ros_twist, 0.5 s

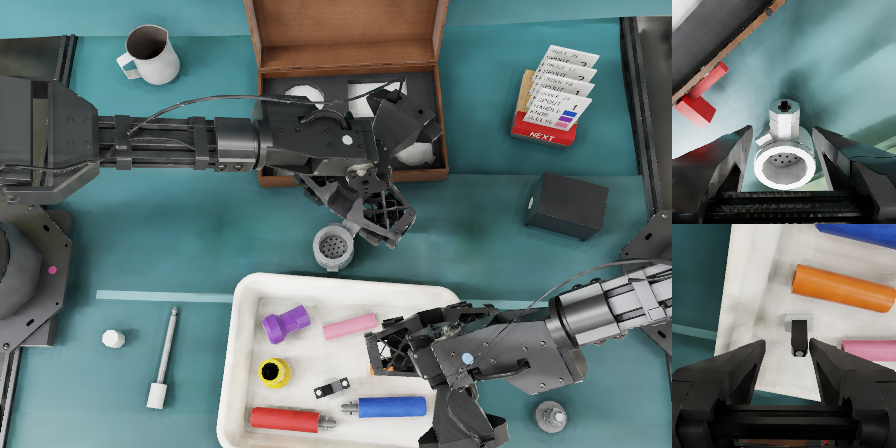R -65 -100 43, 23 3 -97, -24 97 -3, 34. L 83 -12 51, 0 1 -100, -59 -81 0, 45. Camera -159 -11 792, 30 3 -95, 2 -100 -2

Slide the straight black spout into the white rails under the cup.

right_twist: {linear: {x: -0.002, y: 0.016, z: -0.015}, angular: {x: 0.07, y: 0.03, z: 0.03}}
right_gripper: {position: 0.033}
left_twist: {linear: {x: -0.004, y: -0.007, z: -0.007}, angular: {x: -0.05, y: 0.00, z: 0.00}}
left_gripper: {position: 0.043}
